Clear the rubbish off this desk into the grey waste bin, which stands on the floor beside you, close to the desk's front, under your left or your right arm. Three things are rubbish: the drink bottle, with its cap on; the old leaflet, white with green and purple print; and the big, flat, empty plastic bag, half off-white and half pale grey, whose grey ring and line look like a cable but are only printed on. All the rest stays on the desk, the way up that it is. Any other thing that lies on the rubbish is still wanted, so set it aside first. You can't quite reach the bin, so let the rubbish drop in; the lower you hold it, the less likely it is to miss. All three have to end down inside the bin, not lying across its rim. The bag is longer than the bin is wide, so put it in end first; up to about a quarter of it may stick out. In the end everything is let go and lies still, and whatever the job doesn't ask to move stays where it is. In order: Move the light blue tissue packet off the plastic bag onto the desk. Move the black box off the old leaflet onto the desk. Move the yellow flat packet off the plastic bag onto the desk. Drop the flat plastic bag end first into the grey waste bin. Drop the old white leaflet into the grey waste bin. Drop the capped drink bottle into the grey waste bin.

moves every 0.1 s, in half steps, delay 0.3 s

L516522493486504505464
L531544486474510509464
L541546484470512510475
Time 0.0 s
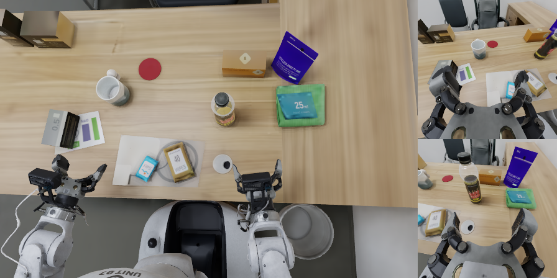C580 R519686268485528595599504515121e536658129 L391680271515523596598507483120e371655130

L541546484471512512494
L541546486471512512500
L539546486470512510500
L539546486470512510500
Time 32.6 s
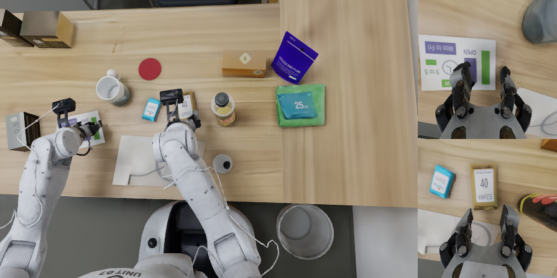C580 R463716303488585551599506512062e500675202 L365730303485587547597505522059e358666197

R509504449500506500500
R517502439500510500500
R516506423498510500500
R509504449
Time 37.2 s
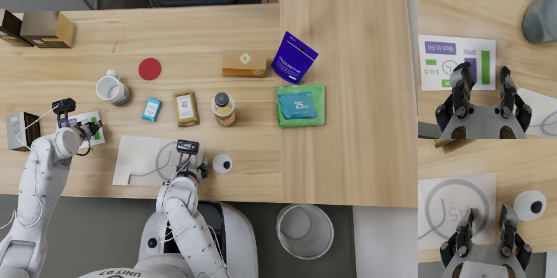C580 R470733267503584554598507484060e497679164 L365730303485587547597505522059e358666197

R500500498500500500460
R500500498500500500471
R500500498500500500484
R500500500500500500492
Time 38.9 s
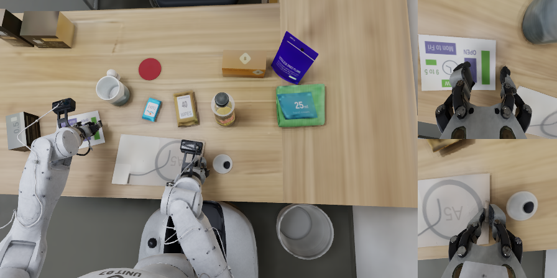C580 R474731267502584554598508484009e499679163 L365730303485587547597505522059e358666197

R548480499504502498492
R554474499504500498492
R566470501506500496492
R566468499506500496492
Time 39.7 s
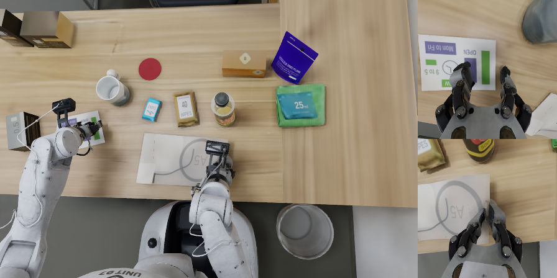C580 R496720267504580560599506485009e512678157 L365730303485587547597505522059e358666197

R566468495504500494492
R566468493502500494492
R568468490502500494492
R566468491502500494492
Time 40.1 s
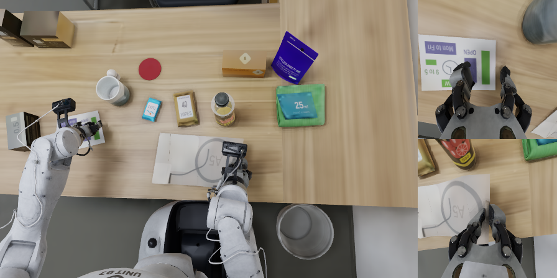C580 R509713266506579561599504485009e517677153 L365730303485587547597505522059e358666197

R565468489500500492492
R568466490502500492492
R566466493502500492492
R566468491499500490492
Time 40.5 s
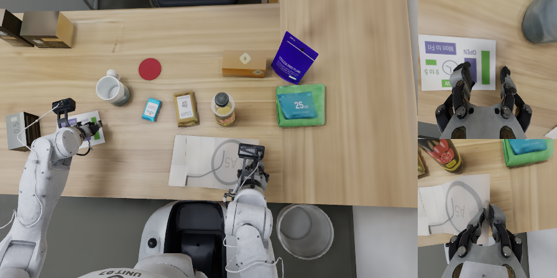C580 R522707264508578562599500486009e523676151 L365730303485587547597505522059e358666197

R568468490499498490492
R566470491500498492492
R567470486499500490492
R569470486499500490492
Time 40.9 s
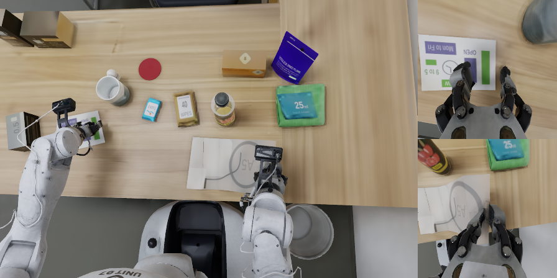C580 R534700262512578562599495487009e529674150 L365730303485587547597505522059e358666197

R565472487499500490492
R569472484499500490492e543474482
R569474480499498490492e547468476
R567474480499500488492
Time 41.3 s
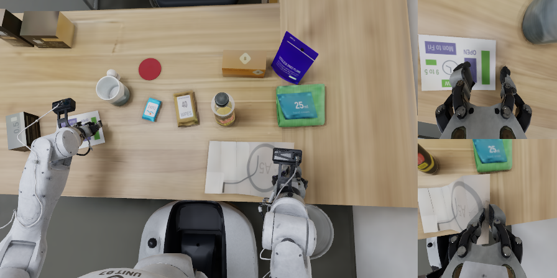C580 R547695260516577561599489489009e535671147 L365730303485587547597505522059e358666197

R565478475499500490492
R565480471499498490492
R563482471499500490492e524464465
R558484465499500490492e520460459
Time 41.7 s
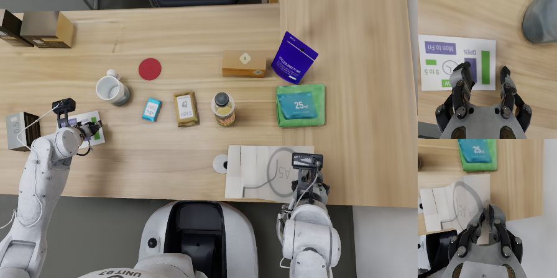C580 R559689256520577561598483490009e541666143 L365730303485587547597505522059e358666197

R560484457497500490492
R556488455498500492492
R552490451500500492492
R551492443499500490492
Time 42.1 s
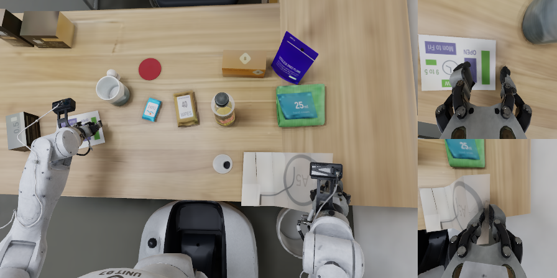C580 R571686250523575561597476492009e544660136 L365730303485587547597505522059e358666197

R545494444498502492492e477464451
R539496440498502492492e471462451
R537496436497500490492
R535498436498502492492
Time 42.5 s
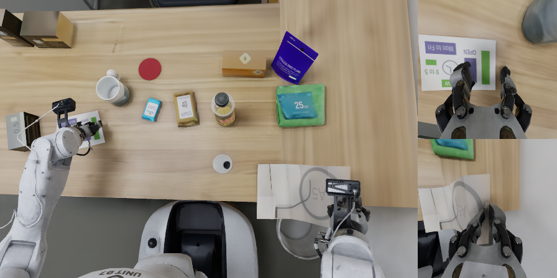C580 R580683240527574561595471493009e539654127 L365730303485587547597505522059e358666197

R529498432498500492492
R522500427498500492492
R520504429498502492492
R516508429498502492492
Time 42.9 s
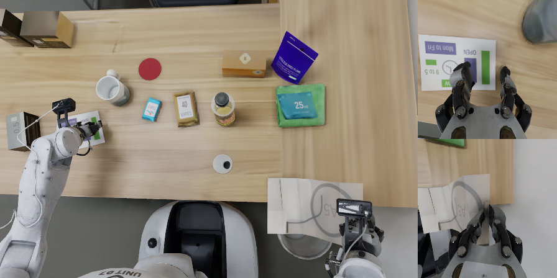C580 R587682229531573561594465495009e532647118 L365730303485587547597505522059e358666197

R512512425498500492492
R510512429498500492492
R510522429498502492492
R510530429498502492492
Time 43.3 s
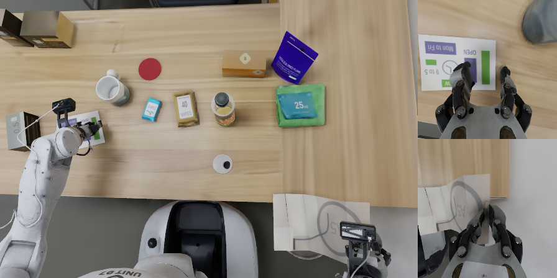C580 R589682216534572561591460496009e519640111 L365730303485587547597505522059e358666197

R507532438498502496492
R503538444498500496492
R503548444498500494492
R501548452
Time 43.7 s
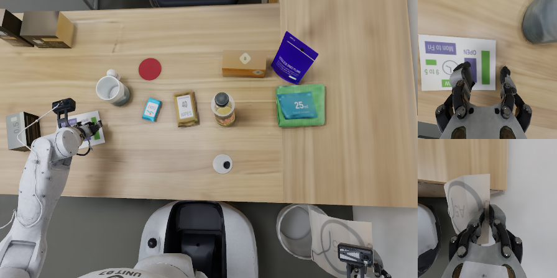C580 R591686204538570561589454497009e507634108 L365730303485587547597505522059e358666197

R502554462500502498492
R502562468500500496492
R500562470
R499562480
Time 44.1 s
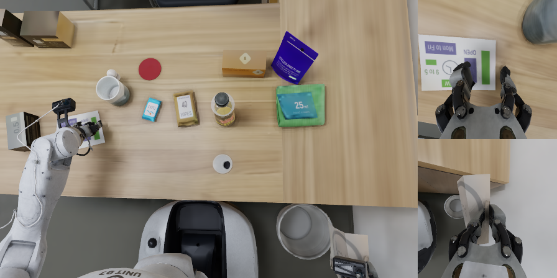C580 R592694195541569560587450498009e501632108 L365730303485587547597505522059e358666197

R499570486500500498492e516512501
R497570490e520512501
R494570494
R494572496
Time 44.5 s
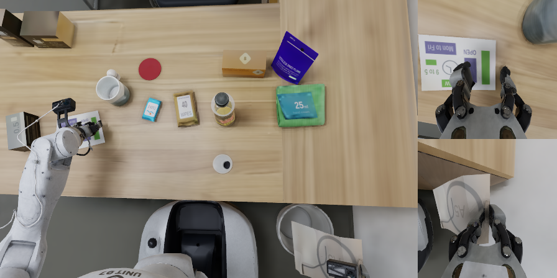C580 R593706189542568560586448498009e501634109 L365730303485587547597505522059e358666197

R492572500
R492572502
R494574502
R492572502
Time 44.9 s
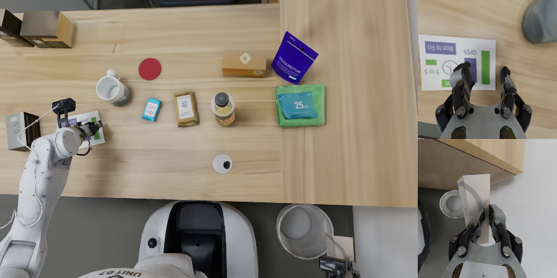C580 R592719188542568560585448499008e504638110 L365730303485587547597505522059e358666197

R492572502
R492574504
R492572504
R492568504e521530521
